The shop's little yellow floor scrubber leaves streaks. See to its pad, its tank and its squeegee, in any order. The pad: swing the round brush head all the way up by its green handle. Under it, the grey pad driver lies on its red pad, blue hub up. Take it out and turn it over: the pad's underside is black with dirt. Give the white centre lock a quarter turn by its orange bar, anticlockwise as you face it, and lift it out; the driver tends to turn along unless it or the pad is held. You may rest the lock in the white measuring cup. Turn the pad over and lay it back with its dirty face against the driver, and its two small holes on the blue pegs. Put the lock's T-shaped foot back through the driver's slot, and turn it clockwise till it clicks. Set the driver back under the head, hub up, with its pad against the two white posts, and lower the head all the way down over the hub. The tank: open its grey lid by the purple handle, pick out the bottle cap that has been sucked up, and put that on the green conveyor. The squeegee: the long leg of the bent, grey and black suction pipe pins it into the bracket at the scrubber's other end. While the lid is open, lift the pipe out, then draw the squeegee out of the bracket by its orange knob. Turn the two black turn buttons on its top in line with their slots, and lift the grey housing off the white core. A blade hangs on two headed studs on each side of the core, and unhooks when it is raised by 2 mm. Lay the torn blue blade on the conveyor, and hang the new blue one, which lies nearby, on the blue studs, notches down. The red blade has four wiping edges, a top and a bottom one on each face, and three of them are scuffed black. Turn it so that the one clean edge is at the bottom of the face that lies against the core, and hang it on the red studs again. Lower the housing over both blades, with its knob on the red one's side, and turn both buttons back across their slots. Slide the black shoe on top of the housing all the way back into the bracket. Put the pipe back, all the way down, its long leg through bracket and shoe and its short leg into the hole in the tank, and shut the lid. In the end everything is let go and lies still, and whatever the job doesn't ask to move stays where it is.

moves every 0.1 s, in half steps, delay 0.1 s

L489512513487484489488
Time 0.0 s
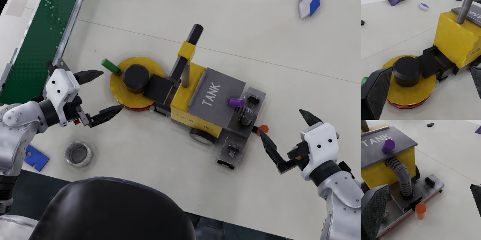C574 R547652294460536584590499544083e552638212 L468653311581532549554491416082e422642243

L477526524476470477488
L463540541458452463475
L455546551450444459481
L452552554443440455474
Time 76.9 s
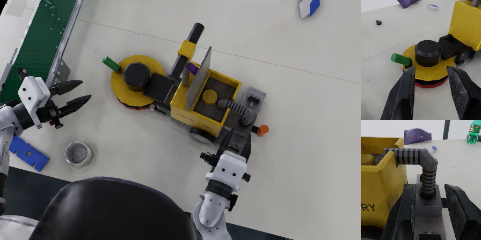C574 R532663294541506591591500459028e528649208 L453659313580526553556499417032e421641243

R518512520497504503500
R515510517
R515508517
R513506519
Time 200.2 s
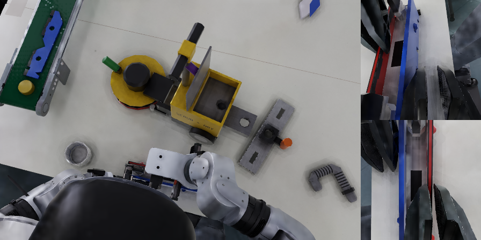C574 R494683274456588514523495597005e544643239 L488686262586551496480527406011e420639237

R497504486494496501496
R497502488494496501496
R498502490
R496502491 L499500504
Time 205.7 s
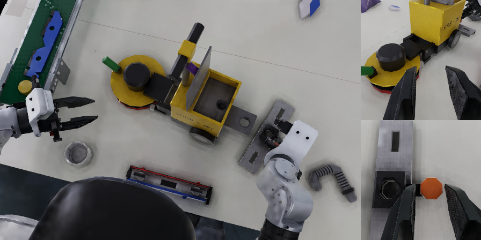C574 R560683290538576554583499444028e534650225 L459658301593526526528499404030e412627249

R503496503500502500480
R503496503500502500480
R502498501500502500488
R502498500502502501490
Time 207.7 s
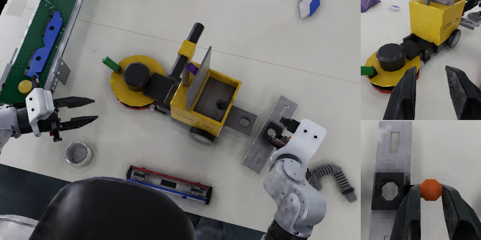C574 R562674285530575559588502452019e539646220 L459658301593526526528499404030e412627249

R479426417521422524490
R445428431519414524490e567384375
R431426450520412520490e546390414
R404436473516410514490
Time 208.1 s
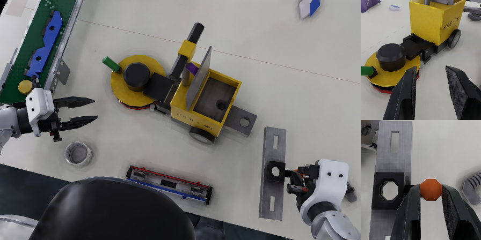C574 R556666271492573568598517494019e551633201 L459658301593526526528499404030e412627249

R399446483511412503490
R375466495507412494490
R359486497501414489490
R353502507502416485490
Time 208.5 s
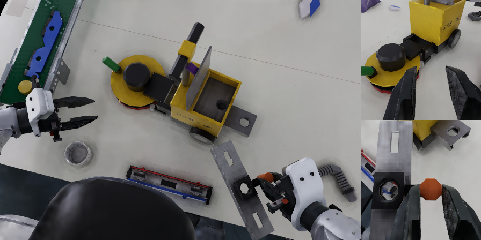C574 R535657269454568557586518548019e558623201 L459658301593526526528499404030e412627249

R355518506502418483490
R356538504499420482490
R359556499498422478490
R384564497498432478490
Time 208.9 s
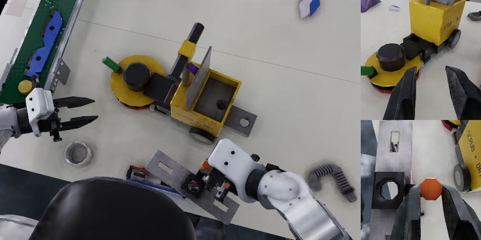C574 R504656274435570530544503590019e561626227 L459658301593526526528499404030e412627249

R409568499500442477490
R461552500497468482490
R489528505499488490490
R508512506
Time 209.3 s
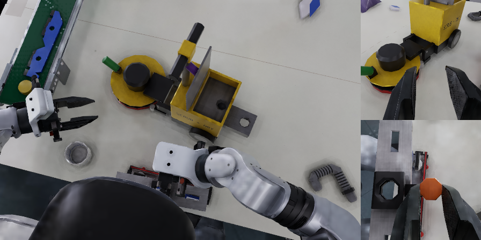C574 R492665272437577511519501598019e556629244 L459658301593526526528499404030e412627249

R505502513
R504500515
R504498515
R503498512
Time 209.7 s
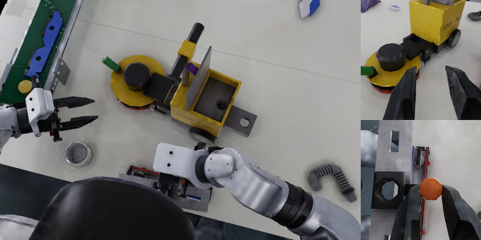C574 R492665272438577512519501598019e556629244 L459658301593526526528499404030e412627249

R502496508
R501496506
hold
hold
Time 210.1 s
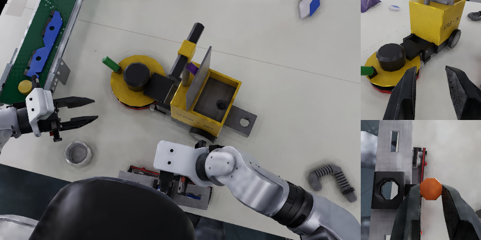C574 R493665273437577513520500598019e556629244 L459658301593526526528499404030e412627249

hold
hold
R507508513499506502490
R515514525497510503490
R518522529497510503490
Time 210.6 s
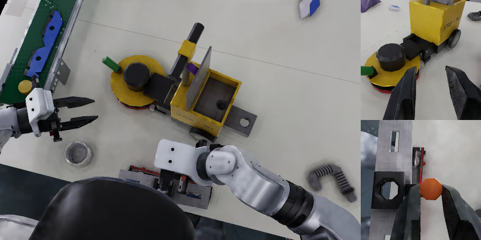C574 R494666275437577514522501597019e556629243 L459658301593526526528499404030e412627249

R514526523497508503490
R507532511
R502536501
R499532496
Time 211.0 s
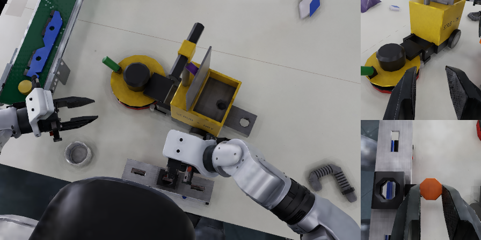C574 R496669279437576516527502596019e556630242 L459658301593526526528499404030e412627249

R497528495
R497524495
R497524497
R498518499
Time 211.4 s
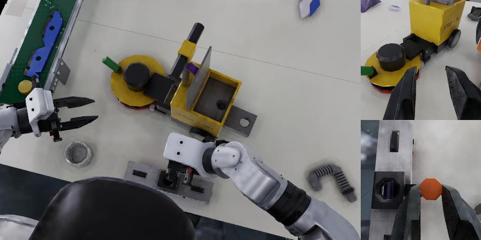C574 R496674278437576515526502597019e556631241 L459658301593526526528499404030e412627249

R497518497
R497518497
R497518497
R497512495
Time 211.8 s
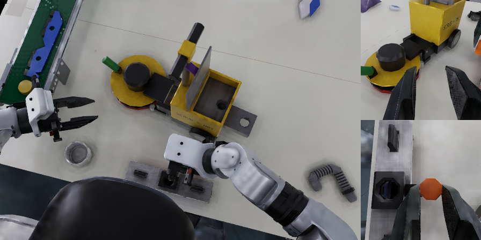C574 R496677279437576516526502596019e555632241 L459658301593526526528499404030e412627249

R497506495
R497506495
R499506494
R499506494
R499506494
